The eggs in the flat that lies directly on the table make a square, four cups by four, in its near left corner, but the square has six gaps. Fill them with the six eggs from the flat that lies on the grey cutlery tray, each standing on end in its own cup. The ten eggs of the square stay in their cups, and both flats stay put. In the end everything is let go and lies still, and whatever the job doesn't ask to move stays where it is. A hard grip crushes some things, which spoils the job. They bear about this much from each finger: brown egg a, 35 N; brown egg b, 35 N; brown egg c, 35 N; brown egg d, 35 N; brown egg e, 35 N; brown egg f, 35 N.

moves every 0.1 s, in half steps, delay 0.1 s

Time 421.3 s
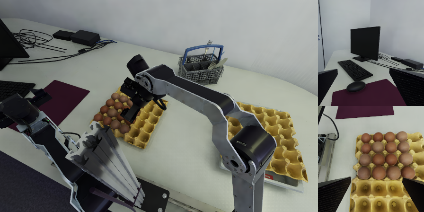C552 R471618341456587523542497591086 L369600345427502568568497573088

hold
hold
hold
hold
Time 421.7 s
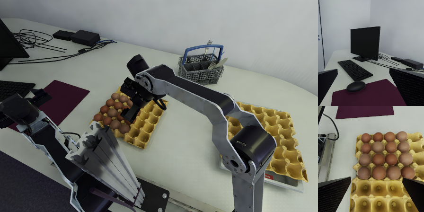C552 R471618341456587523542497591086 L369600345427502568568497573088

done
